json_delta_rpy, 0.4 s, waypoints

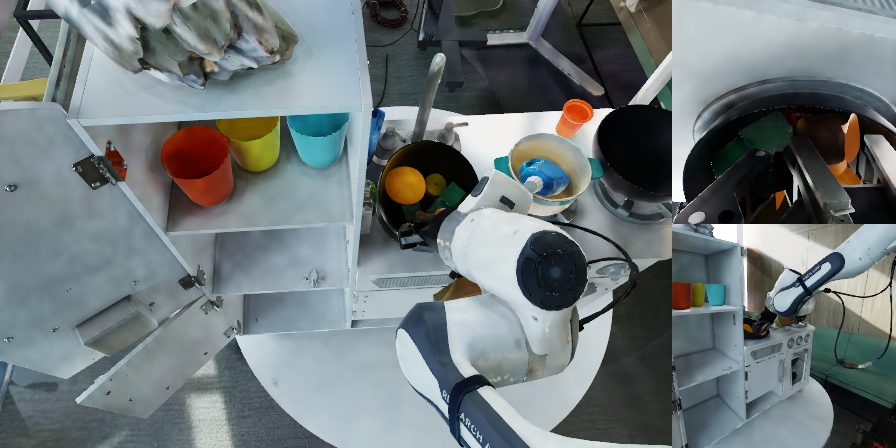R 702 63 14, 54 15 -83, -26 97 1, 31. Camera 364 201 682, 45 1 -89, 1 -100 0

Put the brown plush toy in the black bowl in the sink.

{"arm": {"position": {"x": 12.2, "y": -4.3, "z": 11.4}, "rotation": {"roll": 0.4, "pitch": -2.1, "yaw": -1.8}, "grip": 0.58}}
